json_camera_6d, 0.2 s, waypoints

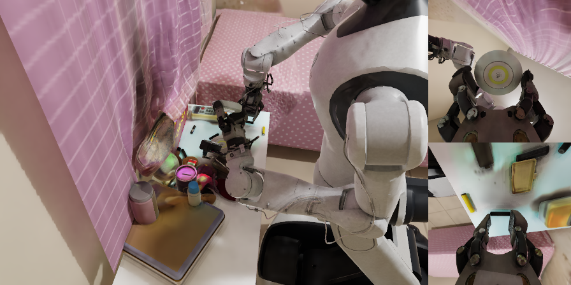R 136 -94 1376, -7 83 55, -94 -24 25, 39. L 39 -109 1059, -20 -92 32, -60 -14 -79, 95. Camera 936, -1 -71 -71
{"right": {"position": [0.136, -0.094, 1.376], "rotation": [-0.345, 0.500, -0.794, -0.936, -0.243, 0.254], "gripper": 0.039}, "left": {"position": [0.039, -0.109, 1.059], "rotation": [-0.773, 0.353, 0.527, -0.601, -0.141, -0.787], "gripper": 0.095}}

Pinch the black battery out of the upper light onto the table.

{"right": {"position": [0.137, -0.089, 1.381], "rotation": [-0.347, 0.499, -0.794, -0.935, -0.243, 0.257], "gripper": 0.026}, "left": {"position": [0.040, -0.109, 1.059], "rotation": [-0.773, 0.354, 0.527, -0.601, -0.141, -0.786], "gripper": 0.060}}
